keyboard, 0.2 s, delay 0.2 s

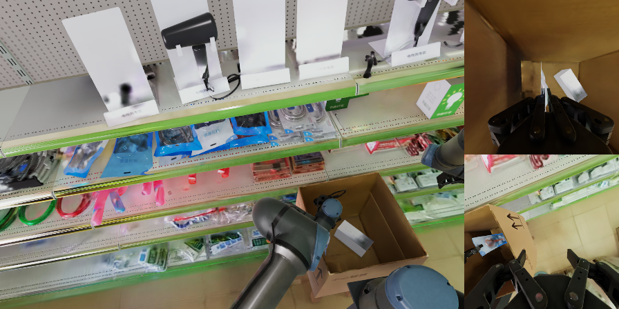R 764 1043 569, 2 100 8, 98 0 -21, 87. L 323 1348 574, 10 97 20, 98 -13 13, 6. Camera 914, -8 79 61, 99 10 0

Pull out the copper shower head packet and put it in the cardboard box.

L> a1 f1 z33
